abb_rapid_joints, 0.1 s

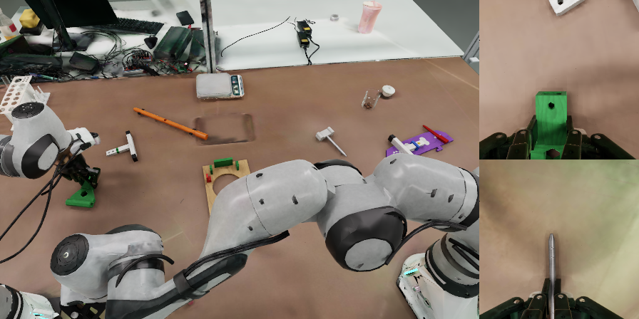R joints 76 68 22 -50 -24 113 -45, 32 257 14, 3 -2 -100, 61 79 0, 7. L joints -16 10 3 -156 4 170 -3, 408 441 17, 6 -2 -100, -22 -97 1, 34. Camera -202 3 857, 62 -6 -79, -10 -99 0
T_ROB_R: MoveAbsJ [76.4,68.2,21.5,-49.8,-24.3,113.0,-45.2], vmax, fine, tool0;
T_ROB_R: g_MoveTo 7.4;
T_ROB_L: MoveAbsJ [-15.7,10.3,3.3,-155.9,3.7,169.8,-2.8], vmax, fine, tool0;
T_ROB_L: g_MoveTo 34.3;

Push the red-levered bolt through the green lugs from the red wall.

T_ROB_R: MoveAbsJ [76.4,64.8,22.2,-48.8,-24.0,106.2,-47.4], vmax, fine, tool0;
T_ROB_R: g_MoveTo 0.0;
T_ROB_L: MoveAbsJ [-15.8,2.0,2.1,-157.4,3.5,162.9,-0.3], vmax, fine, tool0;
T_ROB_L: g_MoveTo 0.0;
